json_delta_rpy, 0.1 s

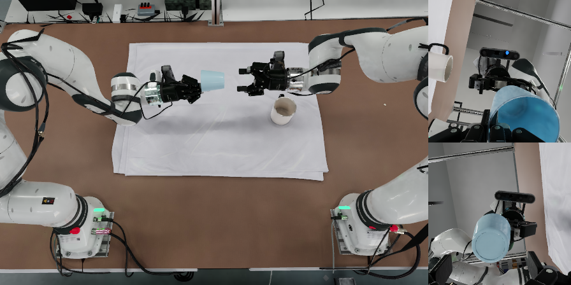R 441 -65 255, 1 100 0, -11 0 -99, 89. L 433 45 222, 3 -99 13, 22 13 97, 6. Camera -110 17 1029, 37 1 -93, -1 -100 -1

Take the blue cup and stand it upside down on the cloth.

{"left": {"position": {"x": -0.4, "y": -0.1, "z": -0.3}, "grip": 0.00}}
